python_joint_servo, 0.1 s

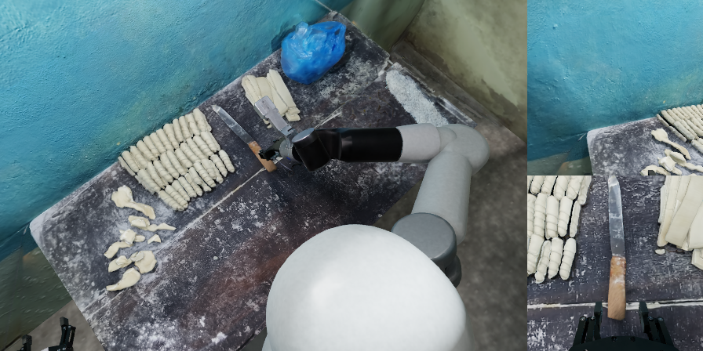R joints 56 66 -60 -121 129 31 -73, 449 -245 129, 56 -3 -83, -6 -100 0, 45. L joints 14 25 -53 -121 -17 47 -57, 395 432 249, 93 -25 -28, -26 -97 0, 69. Camera 133 59 1021, 27 -24 -93, -66 -75 0
right.servo_j([0.971, 1.160, -1.051, -2.120, 2.257, 0.533, -1.280])
right.gripper.move(0.045)
left.servo_j([0.241, 0.440, -0.922, -2.105, -0.302, 0.820, -1.001])
left.gripper.move(0.069)

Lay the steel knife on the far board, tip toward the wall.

finish()
